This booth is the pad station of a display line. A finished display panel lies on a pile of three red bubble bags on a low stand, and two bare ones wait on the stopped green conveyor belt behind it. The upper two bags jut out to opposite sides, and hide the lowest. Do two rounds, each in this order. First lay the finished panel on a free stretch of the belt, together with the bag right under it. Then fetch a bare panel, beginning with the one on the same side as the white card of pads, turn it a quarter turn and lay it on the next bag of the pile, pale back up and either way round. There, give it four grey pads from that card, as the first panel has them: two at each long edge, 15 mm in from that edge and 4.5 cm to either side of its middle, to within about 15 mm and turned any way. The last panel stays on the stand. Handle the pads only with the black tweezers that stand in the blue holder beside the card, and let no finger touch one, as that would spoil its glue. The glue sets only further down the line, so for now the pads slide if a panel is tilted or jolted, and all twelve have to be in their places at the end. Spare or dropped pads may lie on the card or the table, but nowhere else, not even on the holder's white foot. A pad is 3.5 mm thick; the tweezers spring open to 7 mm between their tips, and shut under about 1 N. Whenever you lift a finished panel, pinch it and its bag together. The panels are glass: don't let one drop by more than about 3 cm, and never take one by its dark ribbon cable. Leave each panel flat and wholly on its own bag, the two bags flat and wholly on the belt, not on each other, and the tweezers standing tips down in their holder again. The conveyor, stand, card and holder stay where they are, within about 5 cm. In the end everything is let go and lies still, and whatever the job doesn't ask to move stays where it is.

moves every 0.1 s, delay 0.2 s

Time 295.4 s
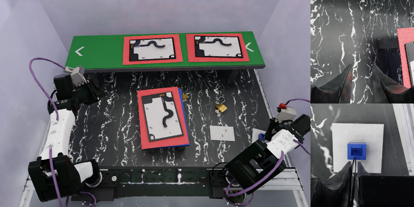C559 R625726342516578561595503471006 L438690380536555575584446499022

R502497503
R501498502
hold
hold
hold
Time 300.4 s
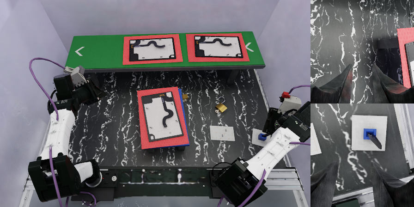C559 R616701339518578560596500471040 L438690380536555575584446499022

hold
hold
hold
hold
hold
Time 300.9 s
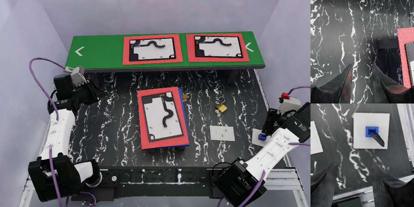C559 R615702338517579559596501471040 L438690380536555575584446499022

hold
hold
hold
hold
hold
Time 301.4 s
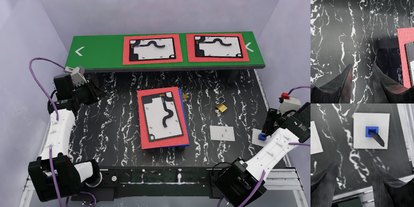C559 R615702338517579559596501471040 L438690380536555575584446499022

hold
hold
hold
hold
hold
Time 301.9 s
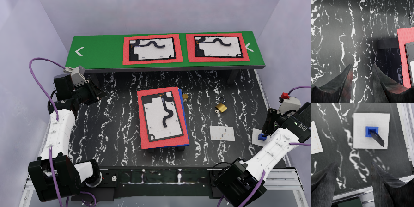C559 R615702338517579559596501471040 L438690380536555575584446499022

done
